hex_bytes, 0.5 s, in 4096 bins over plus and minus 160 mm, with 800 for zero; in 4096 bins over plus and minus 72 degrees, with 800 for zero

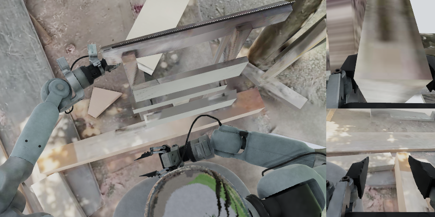R -77 1073 58, -92 29 -26, -30 -11 95, 51. L -104 1024 458, 81 12 58, 19 -98 -5, 61. Camera 1492, 0 97 23, 100 0 0

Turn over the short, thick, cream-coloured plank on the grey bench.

8008008008008008006E97D96EB82278580F744C7B
